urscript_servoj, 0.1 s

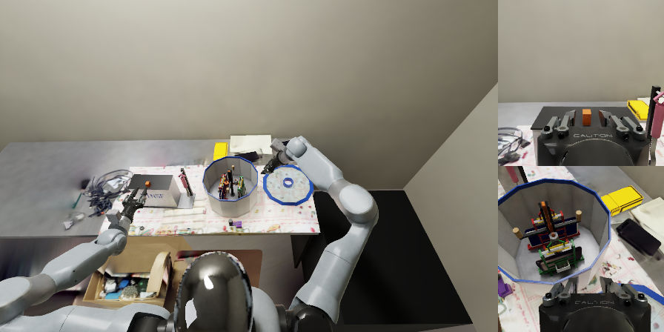R joints -129 -55 87 62 74 -32 -47, 689 -160 223, 30 44 -85, 85 -52 3, 36. L joints 89 17 -25 -104 -101 -28 -9, 603 439 240, 98 -9 -20, -9 -100 0, 39. Camera -51 -62 1164, 64 -2 -77, -5 -100 -2
servoj([-2.2468, -0.9543, 1.5230, 1.0772, 1.2939, -0.5588, -0.8259]) # right
rq_move(163) # right
servoj([1.5508, 0.3051, -0.4318, -1.8219, -1.7597, -0.4941, -0.1564]) # left
rq_move(156) # left

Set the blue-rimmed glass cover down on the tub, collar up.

servoj([-2.2386, -0.8356, 1.4627, 1.1741, 1.4289, -0.5531, -0.6369]) # right
rq_move(134) # right
rq_move(154) # left
